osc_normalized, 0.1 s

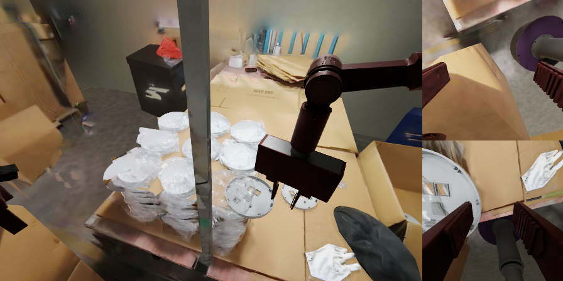R 470 -176 255, 0 -1 -100, -56 -83 1, 41. L 386 396 343, 0 -4 -100, -63 -77 3, 92. Base. Camera 175 0 692, 77 1 -64, 0 -100 -1

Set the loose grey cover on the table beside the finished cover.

[-0.014, 0.038, -0.014, 0.001, -0.001, -0.052, 0.41, 0.000, 0.000, 0.000, 0.000, 0.000, 0.000, -1.00, 0.000, 0.000, 0.000]
